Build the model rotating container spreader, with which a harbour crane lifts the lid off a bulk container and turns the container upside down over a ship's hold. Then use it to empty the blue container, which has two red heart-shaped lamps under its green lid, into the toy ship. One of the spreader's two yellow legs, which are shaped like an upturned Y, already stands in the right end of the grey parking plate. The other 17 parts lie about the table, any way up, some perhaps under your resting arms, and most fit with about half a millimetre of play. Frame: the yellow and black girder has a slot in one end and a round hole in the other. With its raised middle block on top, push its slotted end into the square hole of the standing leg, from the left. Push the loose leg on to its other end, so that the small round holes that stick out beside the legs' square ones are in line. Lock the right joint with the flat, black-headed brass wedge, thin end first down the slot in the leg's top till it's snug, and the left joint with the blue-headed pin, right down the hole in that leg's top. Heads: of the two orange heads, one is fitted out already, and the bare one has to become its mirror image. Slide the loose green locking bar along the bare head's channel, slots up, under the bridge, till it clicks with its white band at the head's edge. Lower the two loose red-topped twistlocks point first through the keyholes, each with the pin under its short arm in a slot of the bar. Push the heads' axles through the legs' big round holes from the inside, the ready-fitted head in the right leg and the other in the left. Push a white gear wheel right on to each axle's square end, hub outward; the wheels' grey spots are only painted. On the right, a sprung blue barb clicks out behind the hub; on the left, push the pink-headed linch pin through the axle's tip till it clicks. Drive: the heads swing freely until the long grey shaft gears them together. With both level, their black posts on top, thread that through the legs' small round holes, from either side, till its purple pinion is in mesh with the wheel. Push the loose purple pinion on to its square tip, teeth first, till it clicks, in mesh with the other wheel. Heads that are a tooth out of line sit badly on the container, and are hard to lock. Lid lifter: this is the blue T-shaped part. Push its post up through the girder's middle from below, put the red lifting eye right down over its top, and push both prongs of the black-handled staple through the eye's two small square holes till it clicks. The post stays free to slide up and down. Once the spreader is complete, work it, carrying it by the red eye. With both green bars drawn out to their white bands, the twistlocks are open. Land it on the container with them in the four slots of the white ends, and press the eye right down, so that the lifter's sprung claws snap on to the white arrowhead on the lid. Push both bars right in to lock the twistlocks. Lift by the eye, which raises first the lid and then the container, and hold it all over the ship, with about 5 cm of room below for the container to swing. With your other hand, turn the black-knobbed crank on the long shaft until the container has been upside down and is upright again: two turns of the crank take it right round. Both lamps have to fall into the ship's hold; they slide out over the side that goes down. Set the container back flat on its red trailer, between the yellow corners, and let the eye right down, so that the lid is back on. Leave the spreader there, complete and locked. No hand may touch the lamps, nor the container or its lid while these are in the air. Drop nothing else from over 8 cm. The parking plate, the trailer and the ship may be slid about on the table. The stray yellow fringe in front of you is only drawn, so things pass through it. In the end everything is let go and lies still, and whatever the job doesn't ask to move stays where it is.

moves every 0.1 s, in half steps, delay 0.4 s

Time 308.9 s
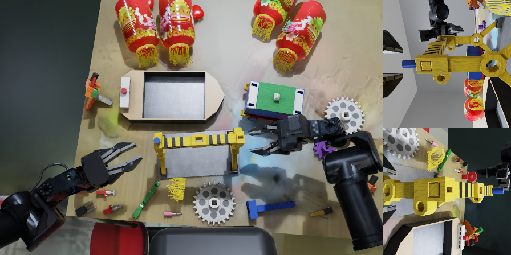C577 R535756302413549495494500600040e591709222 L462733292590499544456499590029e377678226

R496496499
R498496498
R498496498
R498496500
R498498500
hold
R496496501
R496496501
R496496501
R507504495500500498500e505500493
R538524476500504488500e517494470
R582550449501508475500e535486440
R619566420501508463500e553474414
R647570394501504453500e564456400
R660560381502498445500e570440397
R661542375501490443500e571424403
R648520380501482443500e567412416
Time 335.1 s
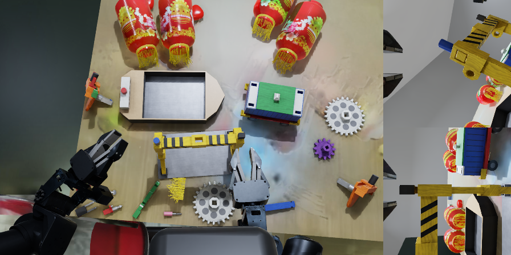C577 R526727291493522597400500493029e605700198 L452724299572481567446545571029e377679222

L486506513480484471500
L484506513480486471500
L484508513482486471500
L487508515482484471500
L488510512480484469500
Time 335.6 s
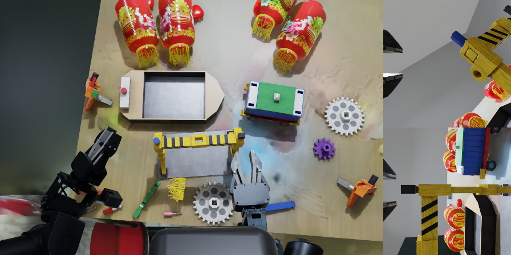C577 R526727289493523597400499493029e605699197 L447725303556478580450568554029e378682221

Re506498511 L486510513480486469500
Re506498511 L485512515482486471500
L485512515482484471500
L485512515482484471500
L487512515482484471500
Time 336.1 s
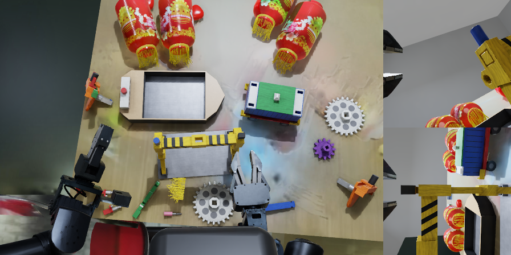C577 R527727289493523597400500493029e606699197 L442728307538481591465588533029e379684219

L492506510491490483500
L493506507491492483500
L486514511483488475500
L492506510490492482500
L492506510491490483500e504508489
